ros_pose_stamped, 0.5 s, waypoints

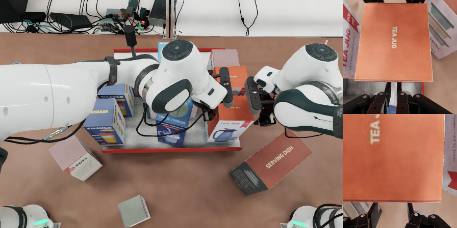R 374 -320 201, 0 8 -100, 100 3 0, 53. L 369 -144 241, 2 -39 -92, -100 -2 -1, 14. Camera 23 10 926, 44 -1 -90, 0 -100 2
right_pose: {position: {x: 0.3740, y: -0.3202, z: 0.2013}, orientation: {x: -0.695, y: -0.718, z: -0.027, w: 0.027}}
right_gripper: {position: 0.0525}
left_pose: {position: {x: 0.3693, y: -0.1437, z: 0.2411}, orientation: {x: 0.700, y: -0.686, z: 0.146, w: 0.138}}
left_gripper: {position: 0.0138}

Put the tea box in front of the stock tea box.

right_pose: {position: {x: 0.3758, y: -0.3181, z: 0.2498}, orientation: {x: -0.695, y: -0.718, z: -0.026, w: 0.027}}
right_gripper: {position: 0.0521}
left_pose: {position: {x: 0.3690, y: -0.1433, z: 0.2901}, orientation: {x: 0.699, y: -0.686, z: 0.146, w: 0.137}}
left_gripper: {position: 0.0136}
